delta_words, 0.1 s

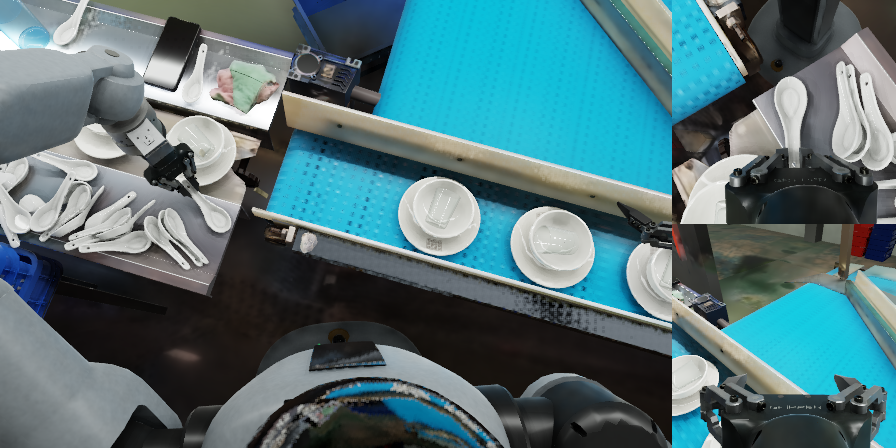R 470 667 234, -34 55 76, 91 -1 41, 102. L -274 858 290, 17 97 -20, -74 -1 -67, 13. Camera 883, 0 97 26, 100 0 0

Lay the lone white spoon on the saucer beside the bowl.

L right 1 up 1 tipaway 0 close 13
